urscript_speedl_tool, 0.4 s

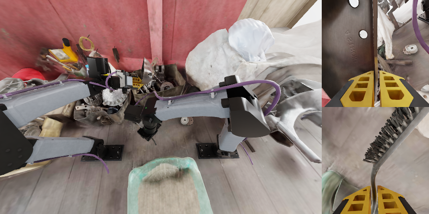R -69 516 155, -16 98 -9, 62 17 77, 5. L -101 336 359, 96 23 18, 0 60 -80, 4. Camera 618, -1 84 54, 100 1 0

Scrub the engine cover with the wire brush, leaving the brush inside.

speedl(in_tool([-0.065, 0.068, -0.069, 0.22, 0.05, -0.17]), a=5) # right
rq_move(255) # right
speedl(in_tool([0.000, 0.033, -0.005, 0.00, -0.05, 0.13]), a=5) # left
rq_move(255) # left
